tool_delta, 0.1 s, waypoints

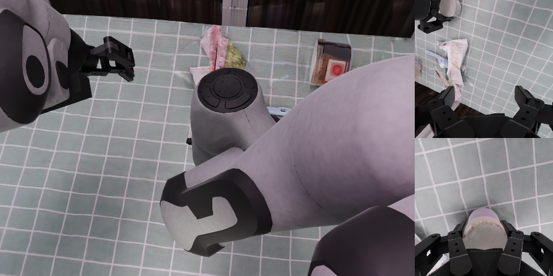R 23 862 337, 0 100 0, -28 0 -96, 48. L -156 686 442, 30 93 23, -93 33 -15, 85. Camera 890, 0 89 46, 100 0 0

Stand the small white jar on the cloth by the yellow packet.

R502501489499500500478 L502497506501501493460
